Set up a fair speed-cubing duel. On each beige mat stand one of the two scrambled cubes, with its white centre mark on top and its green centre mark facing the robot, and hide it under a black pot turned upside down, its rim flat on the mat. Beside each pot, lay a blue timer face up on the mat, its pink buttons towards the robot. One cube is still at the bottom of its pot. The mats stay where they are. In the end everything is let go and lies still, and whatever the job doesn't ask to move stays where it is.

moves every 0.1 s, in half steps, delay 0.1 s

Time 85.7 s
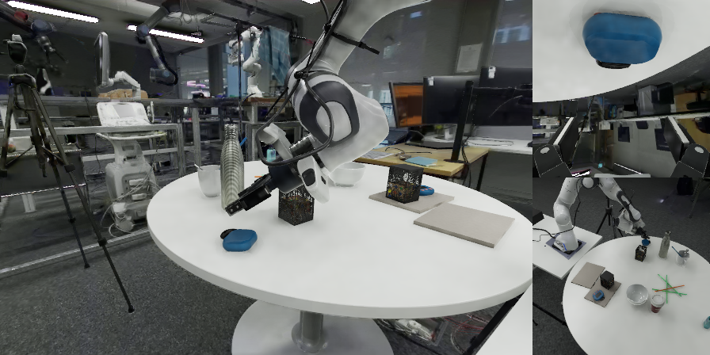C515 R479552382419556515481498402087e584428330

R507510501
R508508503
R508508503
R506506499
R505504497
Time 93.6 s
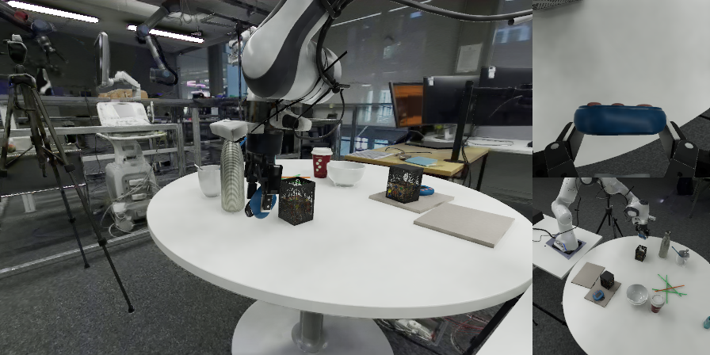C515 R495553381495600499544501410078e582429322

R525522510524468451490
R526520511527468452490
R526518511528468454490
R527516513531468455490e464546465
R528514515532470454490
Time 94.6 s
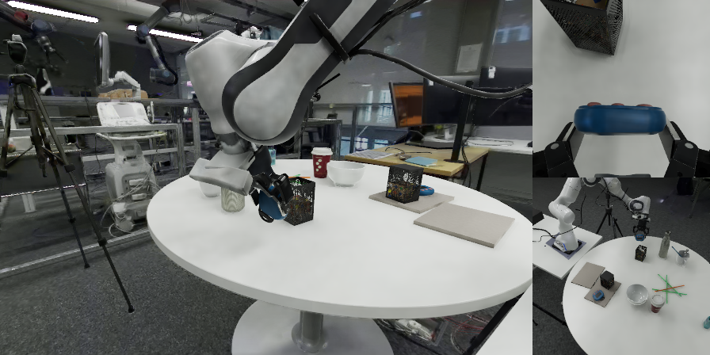C515 R503555382531587538575502434078e575438308

R532510515542470465490
R535512516545470465490
R535514516544470468490
R533518517543472471490
R526524516535476477490
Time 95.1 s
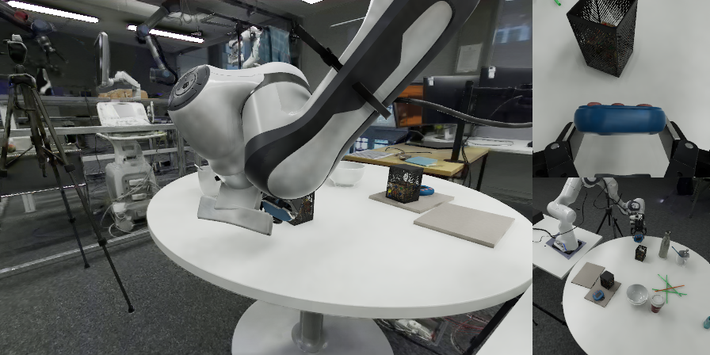C515 R507556382536567566587501451078e573445296

R521528519528480481490
R516530519522486486490
R513528520517490489490
R507520519512492492490
R506518517508494494490
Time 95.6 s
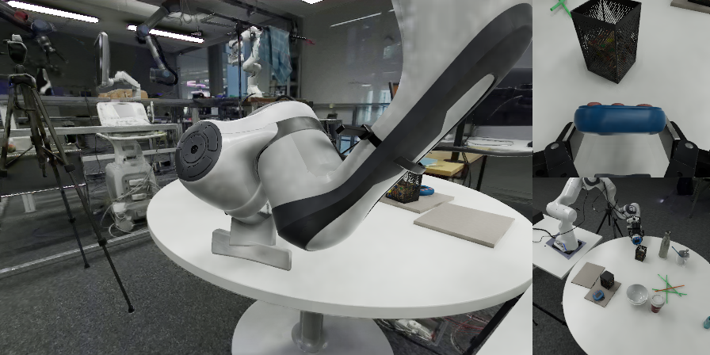C515 R510561383534556575591501459078e572451289

R506516515506496495490
R505516513506496495490
R506516512506496495490
R506518511505496493490
R506520511505498493490
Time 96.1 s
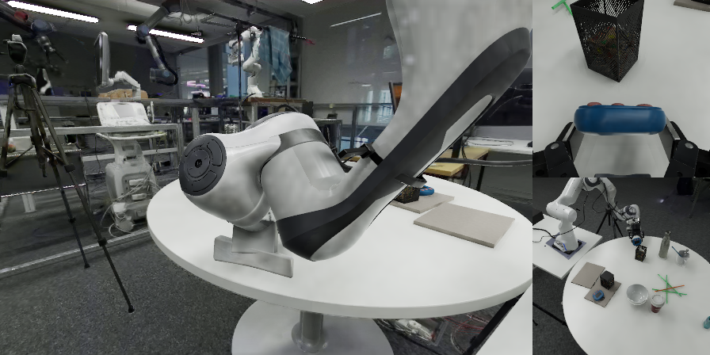C515 R510563384533556576591501459078e571453289

R505516509505498493490
R502514508504498495490
R501510506504498495490
R501510506504498495490
R501508506503498494490
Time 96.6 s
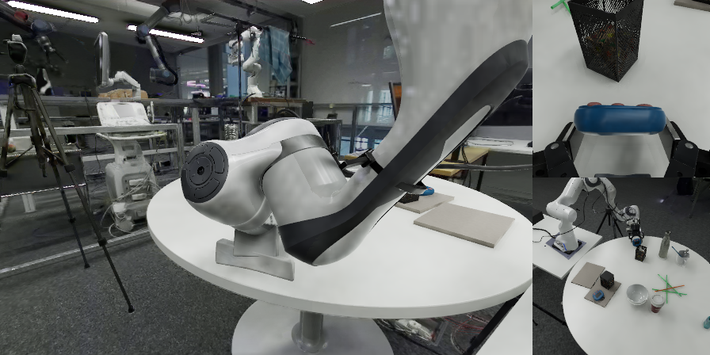C515 R510564384533555577591502459078e571454288

R501508506503498494490
R501508506503498494490
R498506505
R499502503
hold
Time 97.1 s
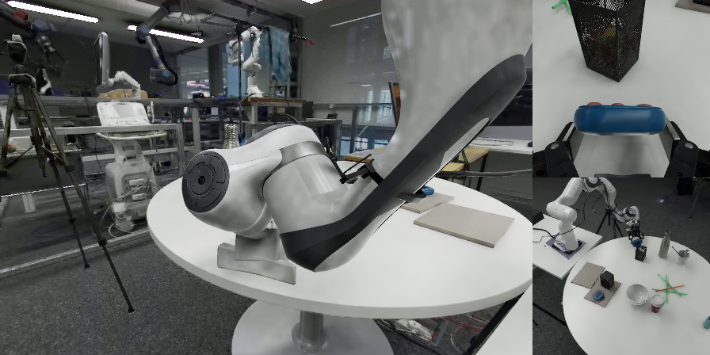C515 R510566385533553578592501461078e570455288

hold
R503496501
hold
hold
hold
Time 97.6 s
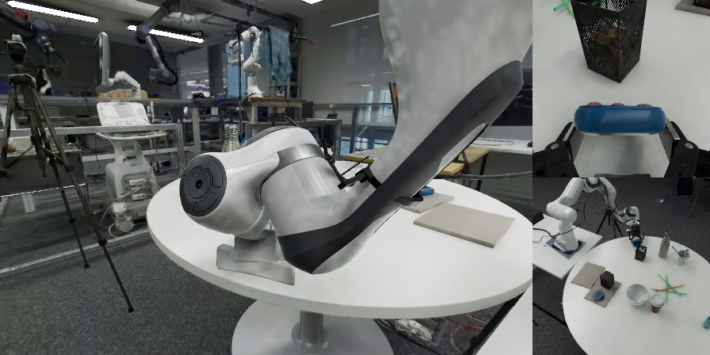C515 R510565385534552578592500460078e570456288

hold
hold
hold
R500498496
R501498497498500501514
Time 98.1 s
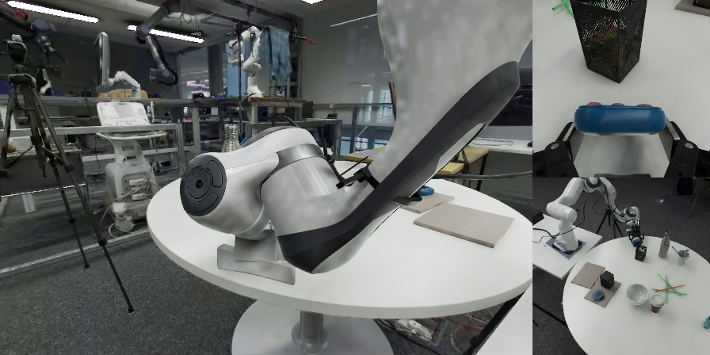C515 R510566385534552578592500460078e570456288

R501496497498500501510
R500492496498500501510
R499490494498500501506
R498478488
R498470483
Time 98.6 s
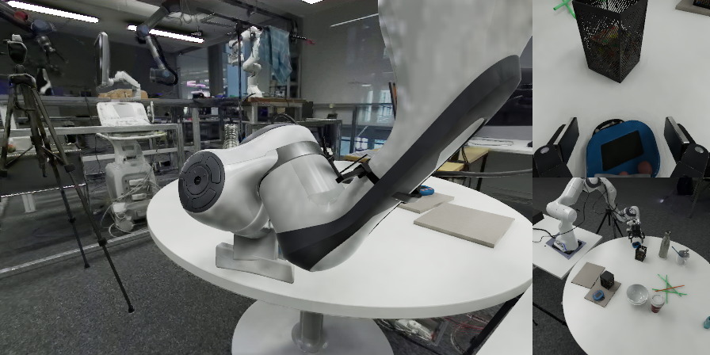C515 R510564385534553578592500460087e570455288

R494452476
R492438468
R492422475500504500500
R494412485502508499500
R500414513502518499500
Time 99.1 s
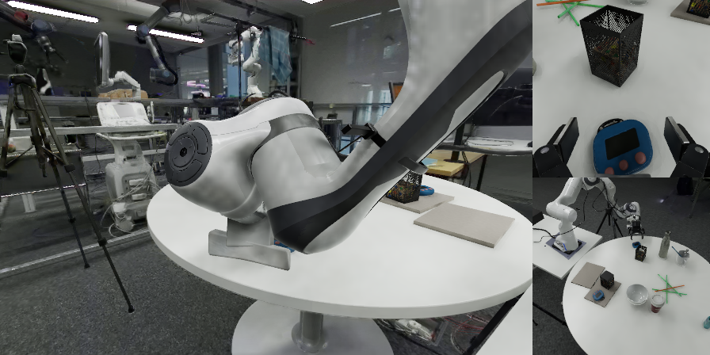C515 R508554381535553577591499459087e572450289

R502420535501526502500
R505438558501534502500
R505456574499540503500
R503474580496544502500
R499490581498544501500
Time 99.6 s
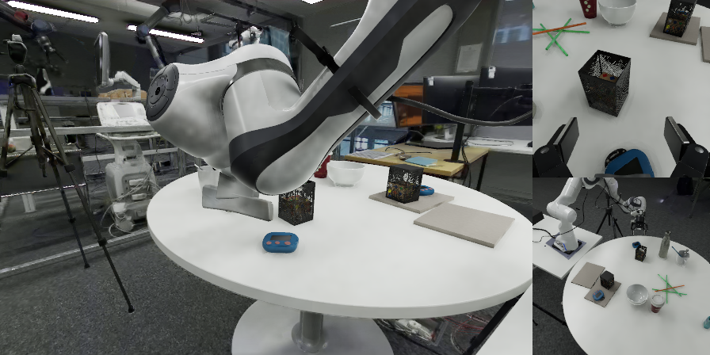C515 R511538391551553568580499441087e571448296

R495508568500538500500
R490522555502530499500
R486532539502522499500
R484536526502518499500
R485536519502514499500
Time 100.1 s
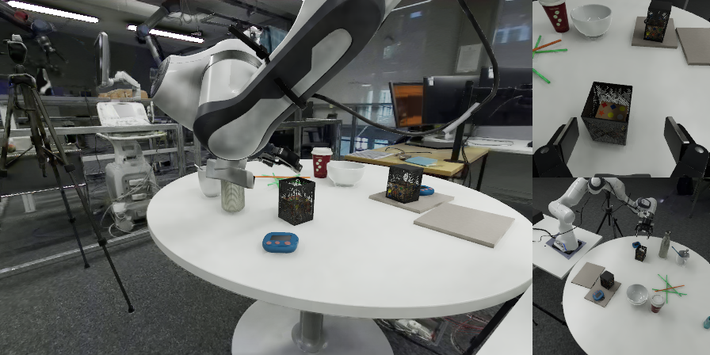C515 R513536404564553556566499425087e566454309

R484536517502514499500
R487536518500512500500
R489538517500512500500
R488538511500508500500
R488540506
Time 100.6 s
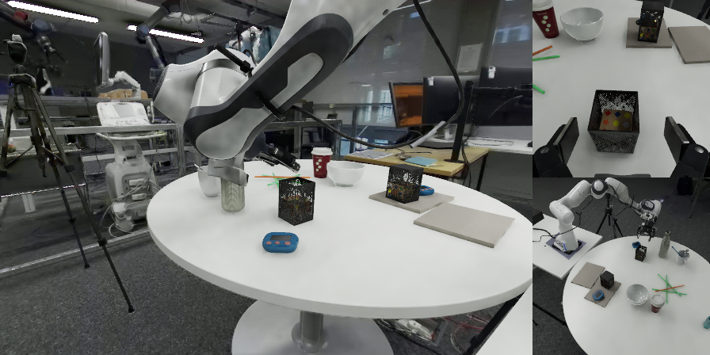C515 R514536409569553550559499419087e563460315

R488542502500504500500
R489542501500504500500
R489540497
R490540498501504502500
R490540498
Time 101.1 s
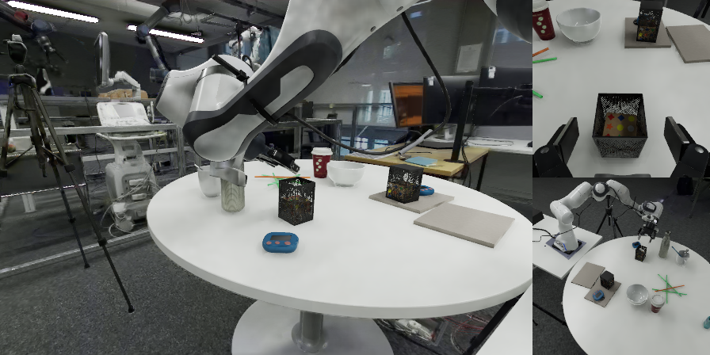C515 R515538412570553548557499418087e562463318

R488538495
R487538493
R487536489
R486536487
R488534486
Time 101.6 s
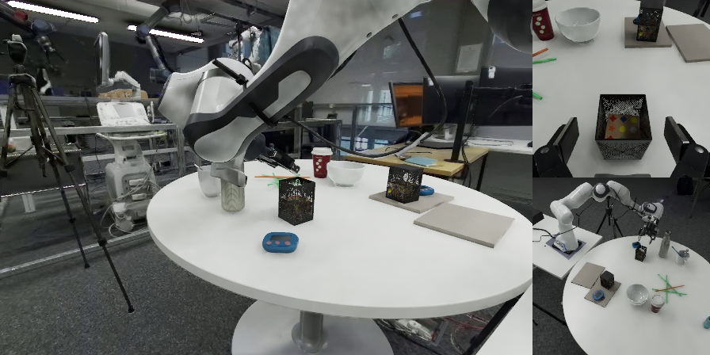C515 R515538413571553548556499417087e562464319

R489534488
R491528491
R493520495
R495508498
hold
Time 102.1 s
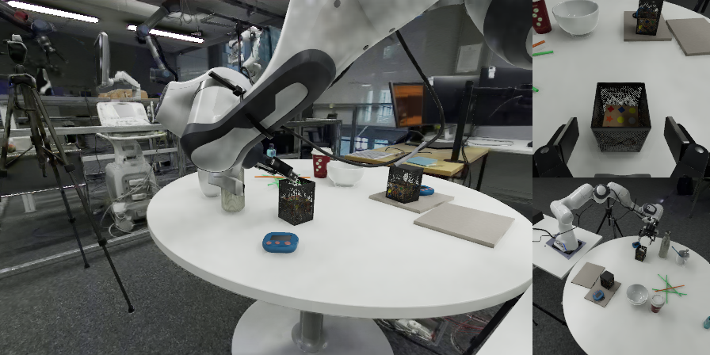C515 R513544411570553547556499417087e561467319

R501492502
R503490501
R503494501
R503496496
R503498496
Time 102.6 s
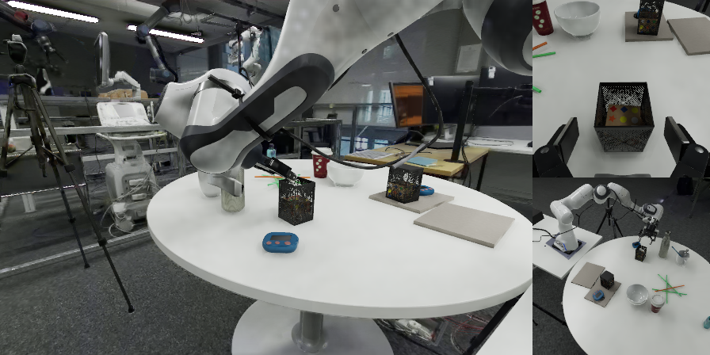C515 R513543412570553548556500417087e561468319

R503500496
R503500496
R504500498
R504500498
R504500498
R504504500
R507508501
R512518505
R515526508
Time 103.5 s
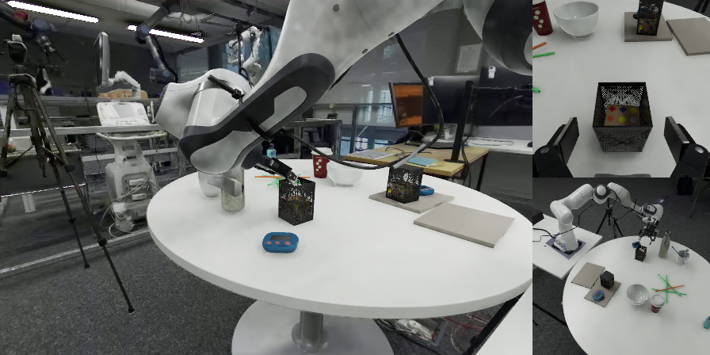C515 R514543411571552547556500417087e561468319

R514532509
R510536511
R508538512
R506540512
R506542512
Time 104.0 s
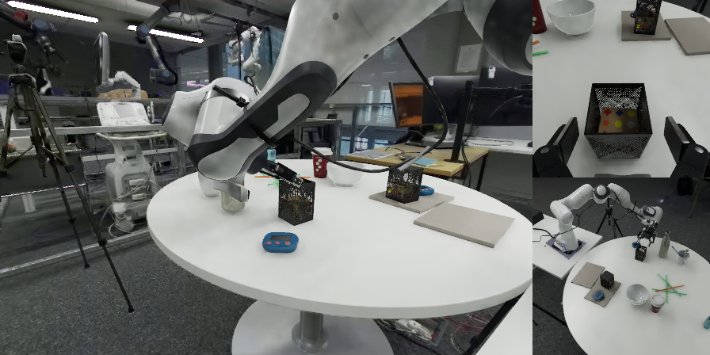C515 R517547413572552546555499417087e561468319

R505540513
R501534511
R501532511
R500530509
R501530511
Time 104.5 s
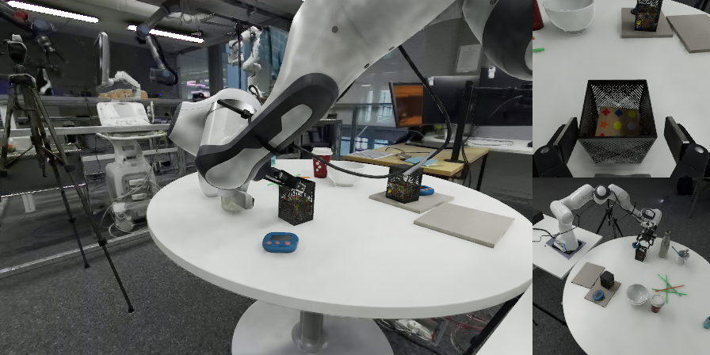C515 R519551414572552547555499417087e561469318

R498528510
R498526510
R497526508
R496524509
R495522507
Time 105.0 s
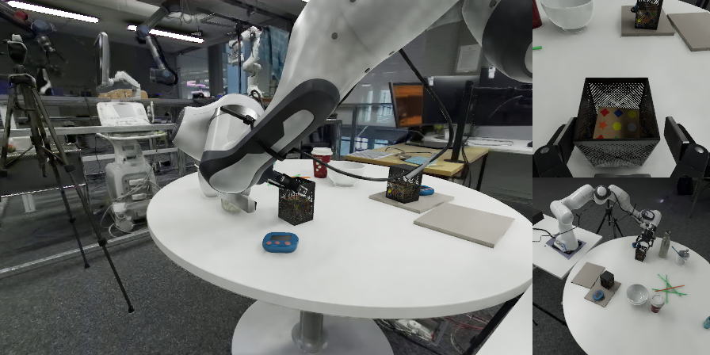C515 R520553414572552547555499417087e561469318

R493518508
R492516506
R492516506
R492516506
R495514507
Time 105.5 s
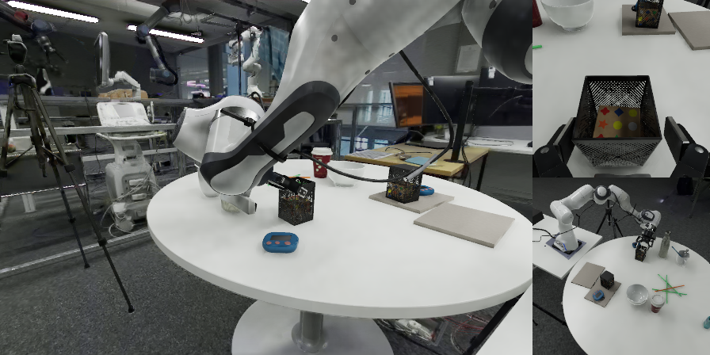C515 R519554414571553547556499417087e561470318

R497510506
R498506505
R500502504
hold
hold
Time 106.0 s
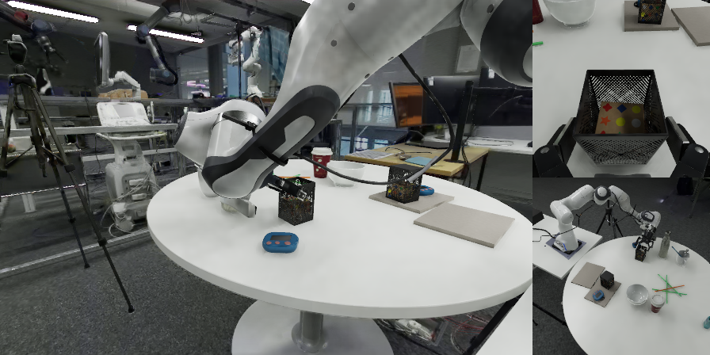C515 R519556415570553547556500417087e561470319

hold
R497496499
R497496499
R497496499
R497496499
R497496499
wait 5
R502498499499502498460
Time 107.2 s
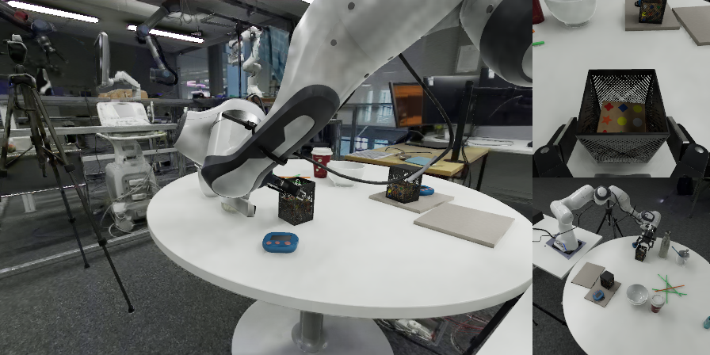C515 R519556415570553548556500417087e561470319

R502498499499502498460
R502498499499502498460
R503498501499500498460
R503494501499500498460
R503490501499500498460
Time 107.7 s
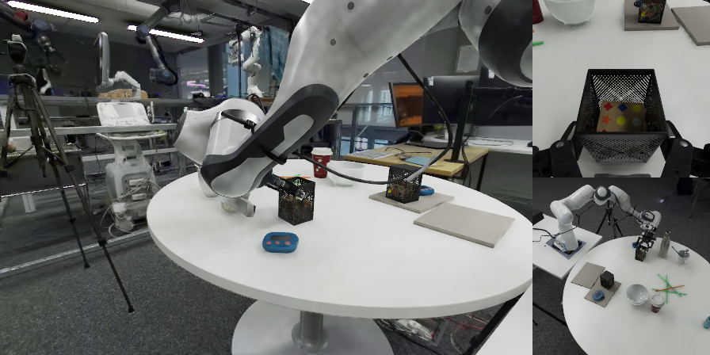C515 R519555415570553547556500417072e561470319

R503476501499500498460
R503462501
R504446500496498502490
R509432500494496505490
R523434497488490515490
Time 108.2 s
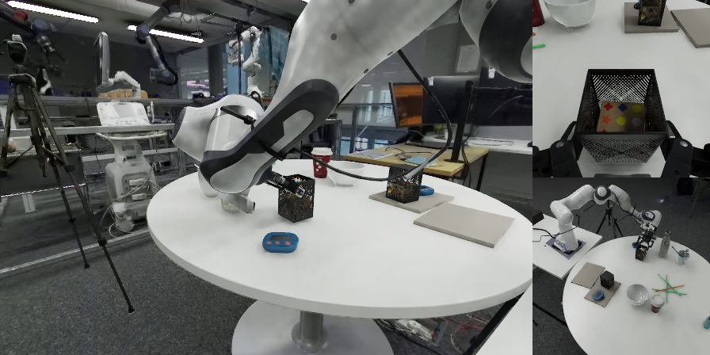C515 R518552416570554547556500417072e562466319

R539440493481484524490
R554458488474478532490
R569472478466476535490
R577484471463474537490
R583492469461474538490
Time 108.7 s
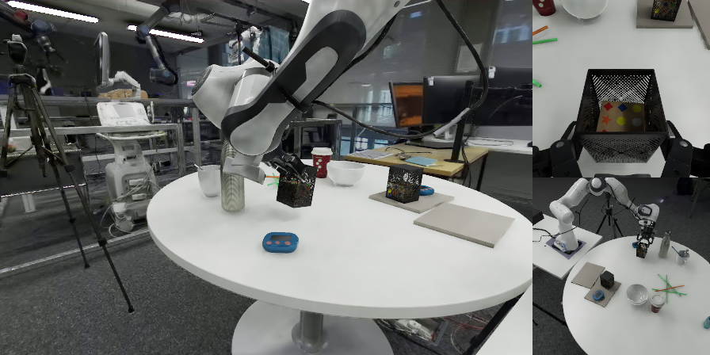C515 R521544418554570547565501424072e569448316

R582496467459474539490
R581498465457474538490
R578498464455474539490
R572500465455474539490
R568502465451474541490
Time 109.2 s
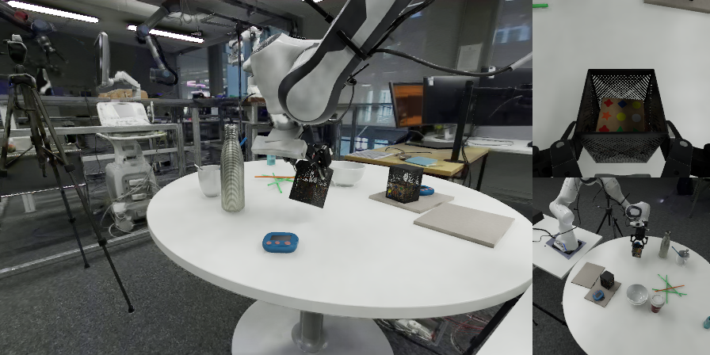C515 R533544416533587536576499435072e584427320

R561504466451476541490
R560504467451476541490
R557502471452476538490
R555502472454476537490
R554504474455476535490
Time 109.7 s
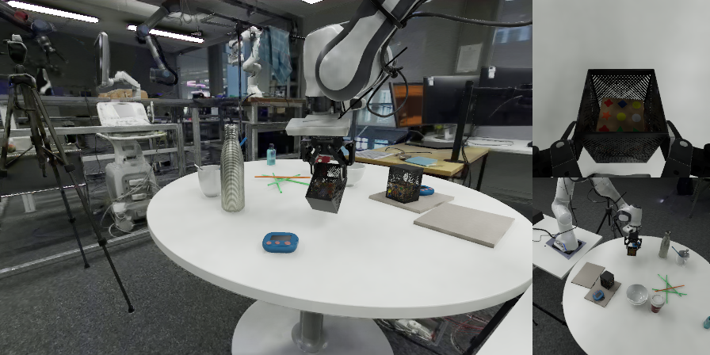C515 R542546413511599511585496448072e598417330

R555508476456478532490
R558510477455478530490
R558514477453478527490
R557514480452478525490
R553518484451480523490
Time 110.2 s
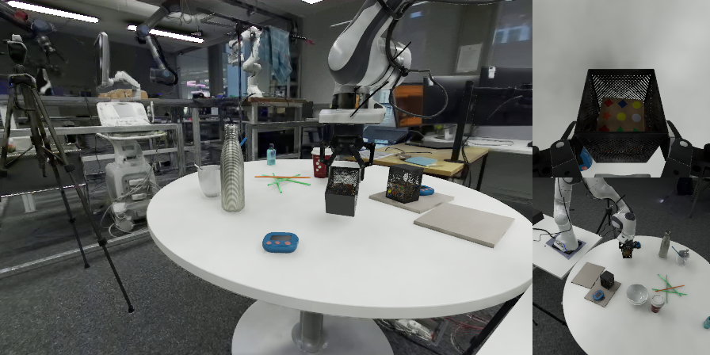C515 R551548410496599485592498461072e605415338

R547522491453480522490
R542534499456482518490
R538544503458484515490
R530550505465488511490
R521552505472490508490
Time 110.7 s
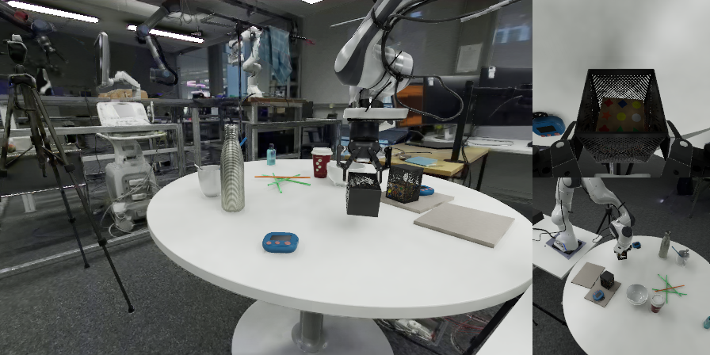C515 R562550407489588455597499476072e605419348

R513550507476494506490
R508546507478496505490
R505542513474500507490
R505538518471502508490
R507534526462504509490
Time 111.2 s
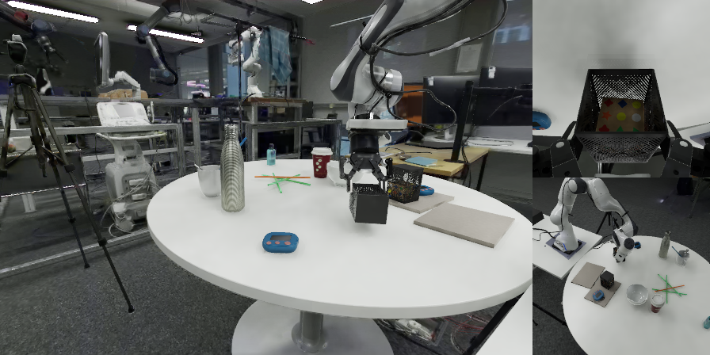C515 R564556406490580441598499482072e600428357

R507530530457504509490
R504528529463506508490
R500528531465506507490e498594584
R499526528463504508490
R496520522471504506490
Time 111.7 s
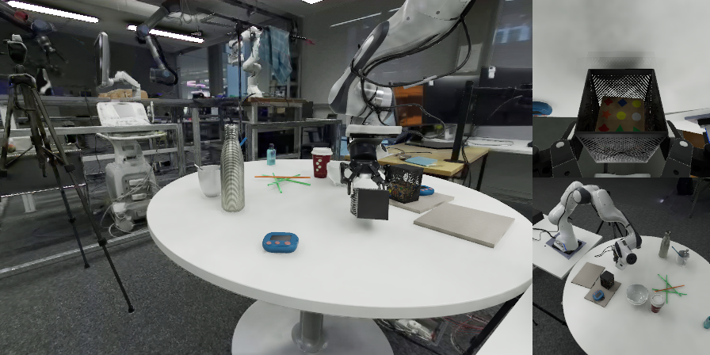C515 R565558409486564424598500482072e600440370

R498520521473504505490
R497520520475504504490
R495516516477504503490
R496518513483506502490
R497520511488506499490
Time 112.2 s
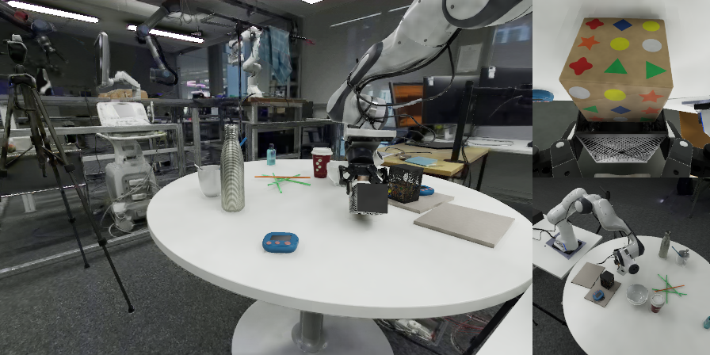C515 R565558411485552416599501483072e601449378

R495520507493506499490
R496518505495506498490
R495516503496506497490
R496516502496508497490
R499516503496506497490
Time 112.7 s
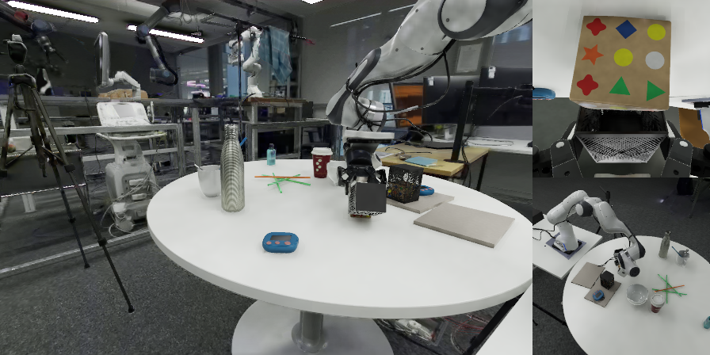C515 R565559412484550415598501482072e602453380

R504512503498506496490
R504506503
hold
hold
R499496498
